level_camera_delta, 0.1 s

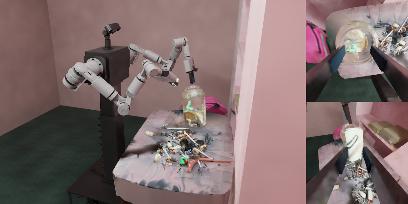R 147 515 1781, 59 55 59, 75 -10 -66, 31. L 309 572 2028, 21 97 -15, -36 -6 -93, 56. Camera 919, 0 34 94, 100 0 0

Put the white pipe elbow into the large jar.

R488496511498494496489 L500500500500500500499
